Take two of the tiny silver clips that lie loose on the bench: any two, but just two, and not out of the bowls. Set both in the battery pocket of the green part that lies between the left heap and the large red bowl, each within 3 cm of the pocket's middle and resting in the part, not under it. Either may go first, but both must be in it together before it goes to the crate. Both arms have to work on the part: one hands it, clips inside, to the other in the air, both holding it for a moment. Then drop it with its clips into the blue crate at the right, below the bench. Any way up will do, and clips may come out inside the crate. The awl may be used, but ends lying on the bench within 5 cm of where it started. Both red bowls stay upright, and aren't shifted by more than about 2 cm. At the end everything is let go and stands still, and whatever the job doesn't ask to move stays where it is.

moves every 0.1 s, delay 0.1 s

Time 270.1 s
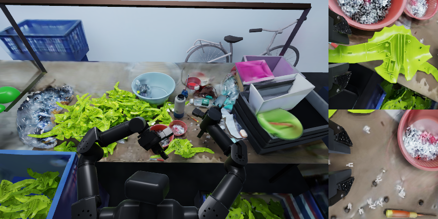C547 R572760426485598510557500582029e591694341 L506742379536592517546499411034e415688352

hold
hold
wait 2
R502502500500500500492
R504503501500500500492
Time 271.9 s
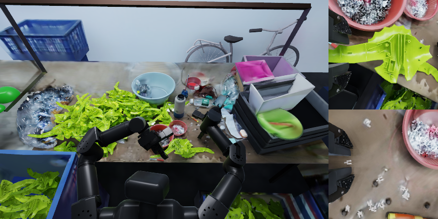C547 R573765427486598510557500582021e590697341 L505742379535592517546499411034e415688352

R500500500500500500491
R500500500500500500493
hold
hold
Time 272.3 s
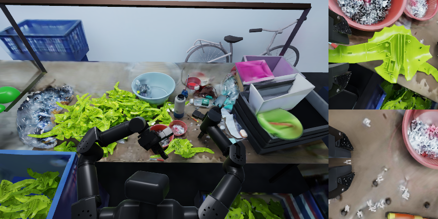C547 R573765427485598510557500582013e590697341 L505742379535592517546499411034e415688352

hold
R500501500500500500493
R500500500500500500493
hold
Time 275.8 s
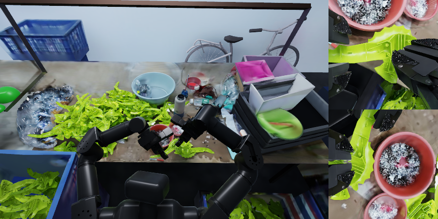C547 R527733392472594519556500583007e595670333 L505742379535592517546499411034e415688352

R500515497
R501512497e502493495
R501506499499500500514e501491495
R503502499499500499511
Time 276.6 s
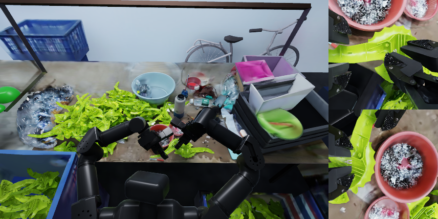C547 R527738391471594519556500583017e596670331 L505742379535592517546499411034e415688352

hold
R504493502500500500506
R507486504500500500506
R519483512500501499510
R530486517499500498508e502487492
R541493521497500496505e501487492
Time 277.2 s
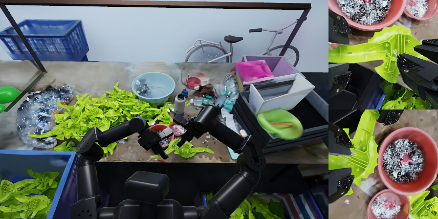C547 R532733394472594518556500583025e596668331 L505742379535592517546499411034e415688352

R549500524496501493500
R550506524496501493500
R548507525496500494500
R547517523495501494500
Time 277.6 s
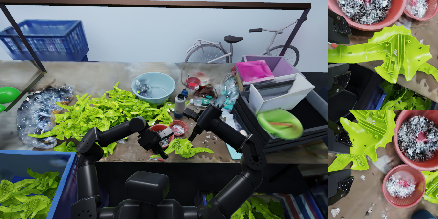C547 R552733404480597513555500583028e596664329 L505742379535592517546499411034e415688352

R546526522495501493500
R539538518495501493500
R532546515496501494500
R523545510496500495500
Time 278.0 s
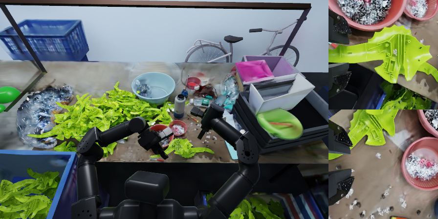C547 R569744412489599507555500583028e593667333 L505742379535592517546499411034e415688352

R518540507496500496500
R510530504
R506524502e502517504
R502515501e503513502
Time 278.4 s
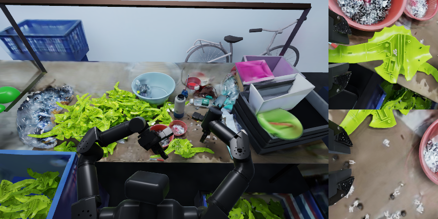C547 R576759415494600503555500583028e591673337 L505742379535592517546499411034e415688352

R499511499
R499504500
hold
hold
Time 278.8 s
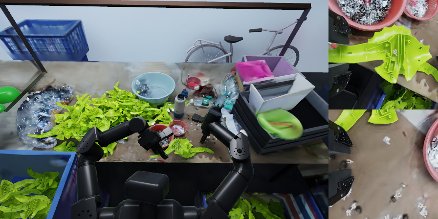C547 R576762415494600503555501583028e592676337 L505742379535592517546499411034e415688352

hold
R500502499501500500490
R501504498500500500490
R500504496499500500493
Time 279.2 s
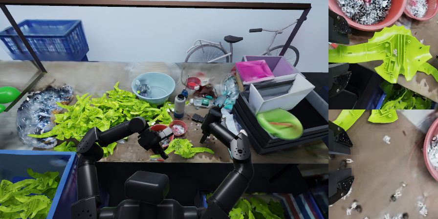C547 R576763415494600504555500583024e592676337 L505742379535592517546499411034e415688352

R500505498
R500506499
R500507499
R500506500
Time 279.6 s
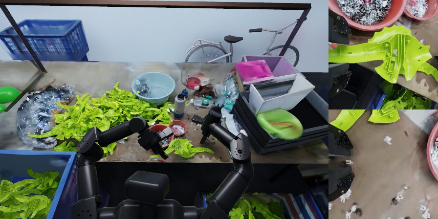C547 R576765414494600503555501583019e593677337 L505742379535592517546499411034e415688352

R500504500
R500504500
R500506500
R500508499
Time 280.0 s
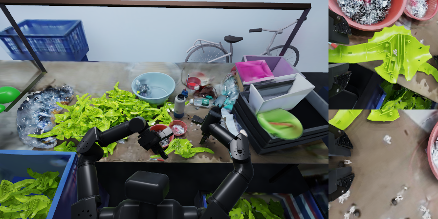C547 R576766414494600504555500583019e593678337 L505742379535592517546499411034e415688352

R500500500
R500500500500500500500
hold
hold
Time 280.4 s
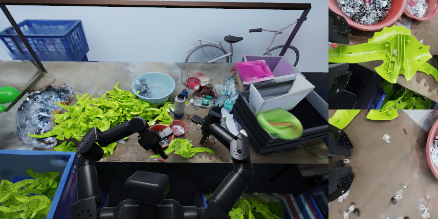C547 R576766415494600504555500583019e593678337 L505742379535592517546499411034e415688352

R500500499500500500493
R500500499500500500493
R500500500500500500489
R500500500500500500491
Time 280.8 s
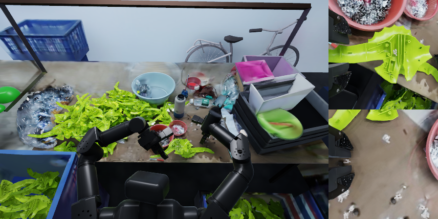C547 R576765415494600504555500583013e593678337 L505742379535592517546499411034e415688352

R500500500500500500495
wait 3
R500500499500500500506
hold
hold
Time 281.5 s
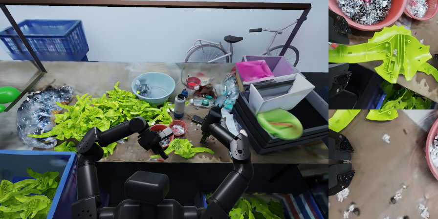C547 R576765415494600504555500583006e593677337 L505742379535592517546499411034e415688352

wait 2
R500492500
R500483500
R494469500501497501500
R489461498501495503500
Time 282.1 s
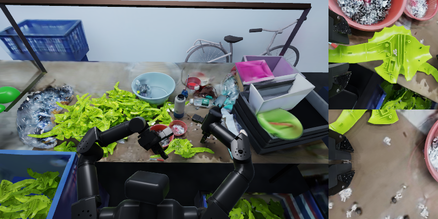C547 R576761414493600503555501583006e593676336 L505742379535592517546499411034e415688352

R482453495502488507500
R478448492504483510500
R469451488504481511500
R462457485504481511500e514498485
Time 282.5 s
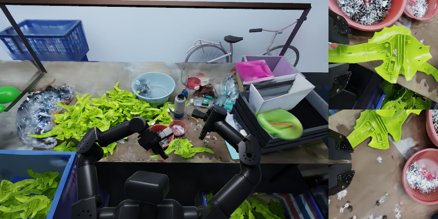C547 R567743411481598503539504592006e597669330 L505742379535592517546499411034e415688352

R454471481504481511500e512505490
R448483478503481512500
R445493475503480512500
R447496477503481511500
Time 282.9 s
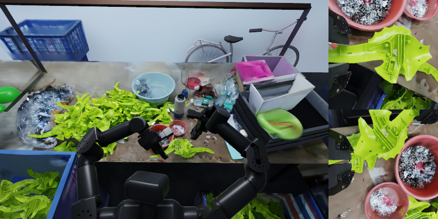C547 R547733403464593501511504599006e601670326 L505742379535592517546499411034e415688352

R455501479502486508500
R462503483502490505500e500511505
R472505487501495502500e498510506
R479506491
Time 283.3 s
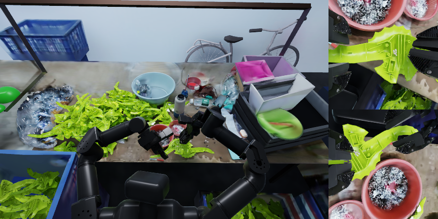C547 R530734396455589496494501600006e602673327 L505742379535592517546499411034e415688352

R486505495
R491503497
R496501499
R498499500
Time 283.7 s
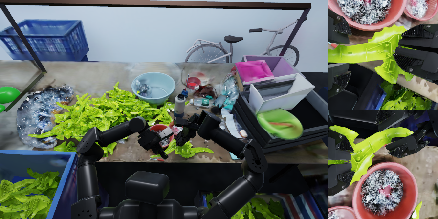C547 R525736393455589496493501600006e602675328 L505742379535592517546499411034e415688352

R499499501
R499499501
R499499501
R499499501
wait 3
R500502500
R500504500
R500504499
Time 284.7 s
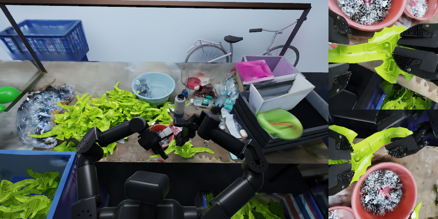C547 R525736393455589496493501600006e601675328 L505742379535592517546499411034e415688352

R501503500
R501502500500500500514
R501501500500500500511
R501501500500500500508
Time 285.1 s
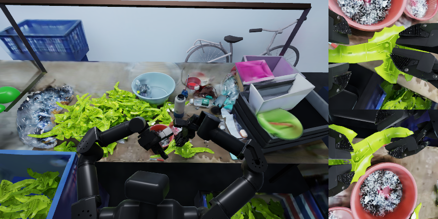C547 R524737393455589496492501600012e601675328 L505742379535592517546499411034e415688352

hold
hold
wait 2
R504492501
R508485503
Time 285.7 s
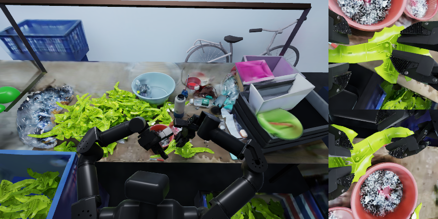C547 R525737393455589496492501600017e602675328 L505742379535592517546499411034e415688352

R513484506501495499510
R516487508502490497510
R518494508503484494516
R516498507504479492511
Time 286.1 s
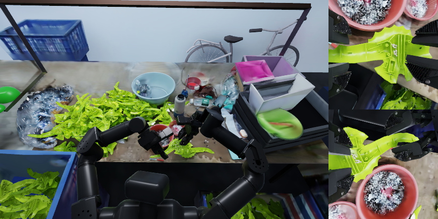C547 R530732395459591492481500598025e601674328 L505742379535592517546499411034e415688352

R517502507504478492515
R519503507504477492511
R518504507503480492513
R515503507503483493509
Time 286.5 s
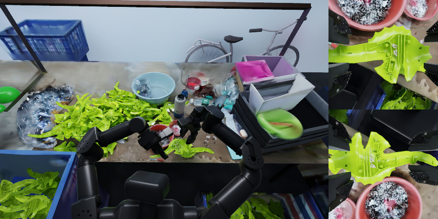C547 R538733397475596487449498586041e599674331 L505742379535592517546499411034e415688352

R511502505502488495508
R509501503501492497505
R505501502500494498500
R503501502500496499500
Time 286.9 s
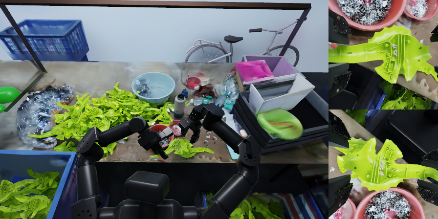C547 R542734398483598486435500576050e596674333 L505742379535592517546499411034e415688352

hold
hold
hold
hold
